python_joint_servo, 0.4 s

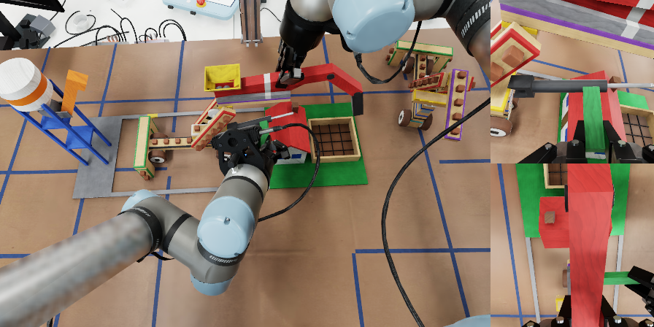R joints 100 -69 70 -94 -78 99, 613 -67 307, -1 22 -97, -100 -2 0, 24. L joints -122 -109 -122 13 103 -36, 525 -31 200, 77 -21 -60, 1 -94 34, 18. Camera 192 -19 828, 41 5 -91, 0 -100 -5
right.servo_j([1.750, -1.202, 1.229, -1.642, -1.364, 1.731])
right.gripper.move(0.024)
left.servo_j([-2.125, -1.908, -2.121, 0.228, 1.800, -0.620])
left.gripper.move(0.018)

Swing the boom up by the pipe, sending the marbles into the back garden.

right.gripper.move(0.000)
left.servo_j([-2.104, -1.923, -2.093, 0.219, 1.784, -0.606])
left.gripper.move(0.000)
